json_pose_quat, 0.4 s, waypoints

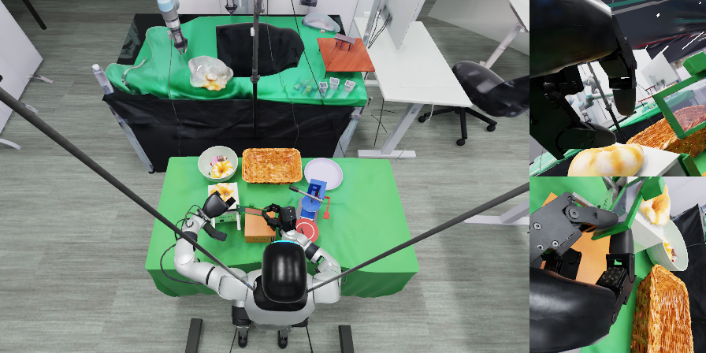R 328 62 187, 16 99 3, 96 -15 -23, 1, tips -2 84 120, 4 93 121, -40 49 63. L 356 215 205, 62 -17 -76, -27 87 -41, 22, tips -13 -72 122, -11 -103 121, -51 -47 58. Camera -164 47 1265, 53 1 -85, 3 -100 1
{"right": {"position": [0.328, 0.062, 0.187], "rotation": [0.523, -0.580, -0.388, -0.489], "gripper": 0.001, "thumb": [-0.002, 0.084, 0.120], "index": [0.004, 0.093, 0.121], "middle": [-0.040, 0.049, 0.063]}, "left": {"position": [0.356, 0.215, 0.205], "rotation": [0.306, -0.198, 0.918, -0.158], "gripper": 0.022, "thumb": [-0.013, -0.072, 0.122], "index": [-0.011, -0.103, 0.121], "middle": [-0.051, -0.047, 0.058]}}

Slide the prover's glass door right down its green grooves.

{"right": {"position": [0.327, 0.062, 0.186], "rotation": [0.522, -0.582, -0.391, -0.485], "gripper": 0.000}, "left": {"position": [0.348, 0.125, 0.263], "rotation": [0.159, 0.002, 0.985, -0.071], "gripper": 0.042, "thumb": [-0.014, -0.066, 0.124], "index": [-0.013, -0.108, 0.122]}}
